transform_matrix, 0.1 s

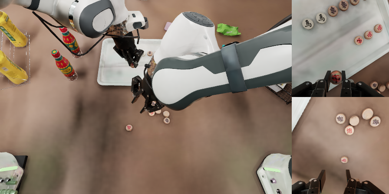R 221 12 134, -20 37 -91, -75 -65 -10, 42. L 431 42 93, -13 -22 -97, -46 -85 25, 24. Camera 0 0 700, 41 -2 -91, 0 -100 2
right matrix: 0.627 -0.754 -0.195 0.221 -0.667 -0.650 0.365 0.012 -0.402 -0.099 -0.910 0.134; gripper: 0.042
left matrix: 0.879 -0.459 -0.129 0.431 -0.477 -0.852 -0.217 0.042 -0.011 0.252 -0.968 0.093; gripper: 0.024

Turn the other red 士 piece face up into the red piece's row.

right matrix: 0.777 -0.609 -0.160 0.209 -0.556 -0.783 0.280 0.027 -0.296 -0.129 -0.947 0.109; gripper: 0.041
left matrix: 0.754 -0.654 -0.066 0.444 -0.657 -0.748 -0.097 0.029 0.014 0.116 -0.993 0.058; gripper: 0.000
